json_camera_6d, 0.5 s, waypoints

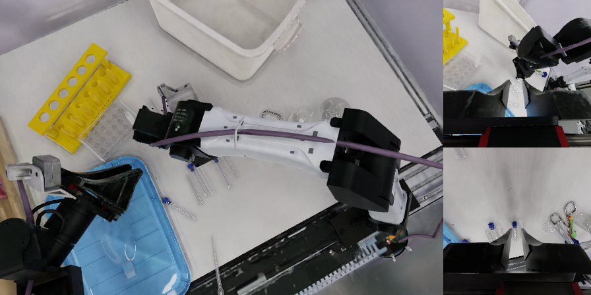R -21 6 725, 7 -7 99, 88 -46 -10, 22. L -169 43 582, 48 -81 35, 76 18 -63, 33. Camera 757, 1 -21 -98
{"right": {"position": [-0.021, 0.006, 0.725], "rotation": [-0.466, -0.884, -0.033, 0.882, -0.461, -0.098], "gripper": 0.022}, "left": {"position": [-0.169, 0.043, 0.582], "rotation": [-0.440, -0.564, -0.699, 0.758, 0.184, -0.625], "gripper": 0.033}}

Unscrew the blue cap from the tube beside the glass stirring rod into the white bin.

{"right": {"position": [-0.021, 0.006, 0.725], "rotation": [-0.467, -0.884, -0.030, 0.882, -0.463, -0.094], "gripper": 0.021}, "left": {"position": [-0.153, 0.061, 0.545], "rotation": [-0.418, -0.645, -0.640, 0.585, 0.348, -0.733], "gripper": 0.034}}
